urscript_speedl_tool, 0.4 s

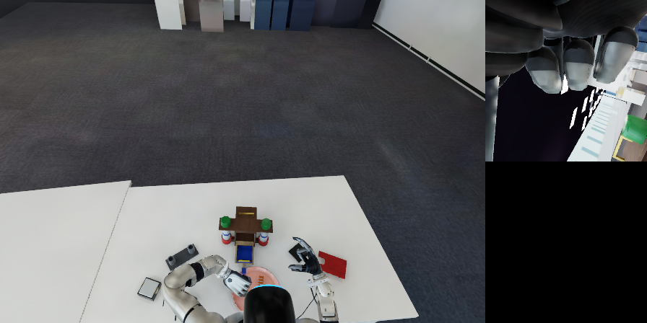R 195 867 381, -98 -5 18, -19 35 -92, 74, tips -23 -49 126, -21 -145 121, -1 -82 78, 13 -84 73, 29 -89 66. L 30 1069 340, 23 95 20, 64 1 -77, 35, tips 19 66 135, 18 114 133, 20 80 82, 32 83 75, 44 86 63. Camera 1125, 2 73 68, 100 -3 0

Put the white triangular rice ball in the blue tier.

speedl(in_tool([0.000, 0.000, 0.000, 0.00, 0.00, 0.00]), a=5) # right
rq_move(26) # right
set_thumb([0.000, 0.000, 0.000]) # right
set_index([0.000, 0.000, 0.000]) # right
set_middle([0.000, 0.000, 0.000]) # right
set_ring([0.000, 0.000, 0.000]) # right
set_little([0.000, 0.000, 0.000]) # right
speedl(in_tool([0.004, 0.000, 0.059, 0.00, 0.00, -0.01]), a=5) # left
rq_move(157) # left
set_thumb([0.000, 0.000, 0.000]) # left
set_index([0.000, 0.000, 0.000]) # left
set_middle([0.000, 0.000, 0.000]) # left
set_ring([0.000, 0.000, 0.000]) # left
set_little([0.000, 0.000, 0.000]) # left
